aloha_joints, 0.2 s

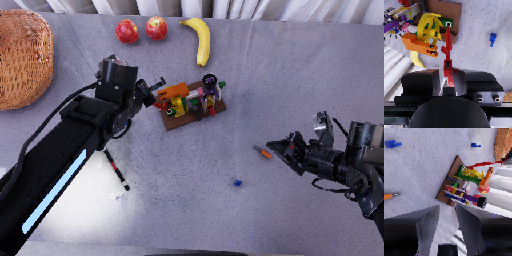R joints -11 76 46 -31 -41 32, 308 -190 193, 47 60 -65, 31 57 76, 22. L joints -19 107 76 -23 -2 -43, 456 109 176, 57 -13 -81, -31 88 -37, 14. Camera 156 -5 766, 34 -1 -94, -3 -100 0
[-0.324, 1.861, 1.324, -0.406, -0.036, -0.750, 0.17, -0.185, 1.330, 0.794, -0.534, -0.722, 0.559, 0.27]

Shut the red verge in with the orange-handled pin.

[-0.333, 1.888, 1.342, -0.406, -0.042, -0.751, 0.00, -0.261, 1.115, 0.633, -0.382, -0.634, 0.288, 0.26]
